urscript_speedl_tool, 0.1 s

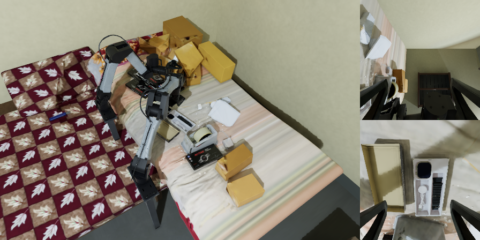R -46 1011 931, -11 99 2, 67 6 74, 98. L -4 885 1112, 96 2 -29, 2 -100 0, 98. Camera 1150, 0 77 64, 100 0 0

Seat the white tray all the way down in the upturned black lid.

speedl(in_tool([-0.032, 0.079, 0.120, -0.13, 0.11, -0.02]), a=5) # right
rq_move(111) # right
speedl(in_tool([0.000, 0.000, 0.000, 0.00, 0.00, 0.00]), a=5) # left
rq_move(0) # left
